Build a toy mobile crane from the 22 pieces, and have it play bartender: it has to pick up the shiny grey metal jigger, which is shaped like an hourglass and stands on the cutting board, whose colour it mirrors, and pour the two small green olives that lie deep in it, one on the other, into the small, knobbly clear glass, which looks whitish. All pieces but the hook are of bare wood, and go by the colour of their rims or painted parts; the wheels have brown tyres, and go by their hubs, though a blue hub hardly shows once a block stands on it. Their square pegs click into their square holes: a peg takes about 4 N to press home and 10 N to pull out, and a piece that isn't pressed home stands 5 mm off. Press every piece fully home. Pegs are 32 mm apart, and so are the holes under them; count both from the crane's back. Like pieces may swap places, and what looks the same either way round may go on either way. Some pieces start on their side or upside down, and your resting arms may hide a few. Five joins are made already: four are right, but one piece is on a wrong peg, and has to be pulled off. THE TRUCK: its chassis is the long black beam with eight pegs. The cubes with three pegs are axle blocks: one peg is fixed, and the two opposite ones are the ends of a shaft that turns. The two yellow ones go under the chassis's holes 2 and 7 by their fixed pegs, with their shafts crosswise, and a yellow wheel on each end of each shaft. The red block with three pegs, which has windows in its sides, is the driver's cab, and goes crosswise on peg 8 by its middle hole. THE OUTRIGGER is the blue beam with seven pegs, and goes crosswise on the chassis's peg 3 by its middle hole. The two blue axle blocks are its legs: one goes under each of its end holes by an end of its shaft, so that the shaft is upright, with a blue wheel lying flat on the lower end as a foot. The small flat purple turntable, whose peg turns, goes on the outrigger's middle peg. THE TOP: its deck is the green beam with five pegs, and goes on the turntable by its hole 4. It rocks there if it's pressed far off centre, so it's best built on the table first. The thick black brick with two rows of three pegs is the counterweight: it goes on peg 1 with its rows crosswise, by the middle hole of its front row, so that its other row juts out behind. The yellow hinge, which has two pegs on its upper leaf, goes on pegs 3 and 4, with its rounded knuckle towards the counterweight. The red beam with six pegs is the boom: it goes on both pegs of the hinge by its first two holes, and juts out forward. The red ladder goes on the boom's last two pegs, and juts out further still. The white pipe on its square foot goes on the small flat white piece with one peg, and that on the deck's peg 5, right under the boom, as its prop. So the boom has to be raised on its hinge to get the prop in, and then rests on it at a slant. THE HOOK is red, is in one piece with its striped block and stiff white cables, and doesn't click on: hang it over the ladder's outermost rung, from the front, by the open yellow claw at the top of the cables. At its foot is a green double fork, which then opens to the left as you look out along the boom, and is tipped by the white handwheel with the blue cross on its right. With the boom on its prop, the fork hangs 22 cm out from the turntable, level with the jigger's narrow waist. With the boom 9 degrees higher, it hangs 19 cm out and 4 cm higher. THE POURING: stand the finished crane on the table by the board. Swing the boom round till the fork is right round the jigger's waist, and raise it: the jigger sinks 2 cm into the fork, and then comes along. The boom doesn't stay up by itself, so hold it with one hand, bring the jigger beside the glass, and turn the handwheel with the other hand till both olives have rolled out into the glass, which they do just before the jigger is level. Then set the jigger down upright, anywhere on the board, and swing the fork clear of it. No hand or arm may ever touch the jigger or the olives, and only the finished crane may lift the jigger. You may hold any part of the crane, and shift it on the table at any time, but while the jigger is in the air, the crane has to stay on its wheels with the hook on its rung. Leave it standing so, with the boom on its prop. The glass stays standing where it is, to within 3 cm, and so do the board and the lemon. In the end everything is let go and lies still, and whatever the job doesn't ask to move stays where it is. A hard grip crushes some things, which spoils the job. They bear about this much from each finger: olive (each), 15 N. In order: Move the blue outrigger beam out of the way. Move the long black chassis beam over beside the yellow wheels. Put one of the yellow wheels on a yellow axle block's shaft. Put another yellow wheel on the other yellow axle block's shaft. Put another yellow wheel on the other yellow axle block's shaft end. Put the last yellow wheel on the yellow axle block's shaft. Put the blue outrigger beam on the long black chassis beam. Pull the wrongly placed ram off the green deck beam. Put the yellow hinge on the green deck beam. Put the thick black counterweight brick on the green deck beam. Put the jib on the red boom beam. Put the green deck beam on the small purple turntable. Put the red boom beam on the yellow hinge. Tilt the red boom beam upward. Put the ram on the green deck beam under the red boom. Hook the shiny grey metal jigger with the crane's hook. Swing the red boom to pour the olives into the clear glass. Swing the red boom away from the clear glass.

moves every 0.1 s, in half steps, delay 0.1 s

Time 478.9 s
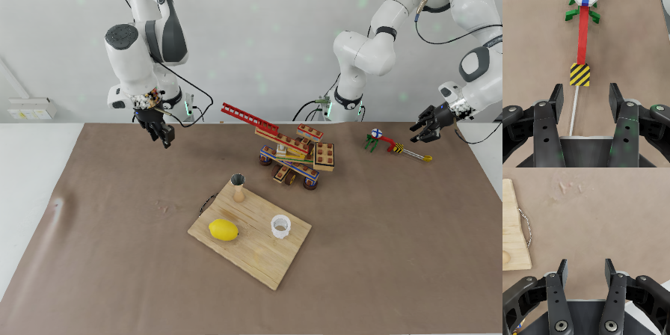C554 R435675398501600500420500559050e415586513 L653707430464592516527493596050e674617536

L470562492488512508500
L468546492490510508500
L470528490490508506500
L476514488490506506500
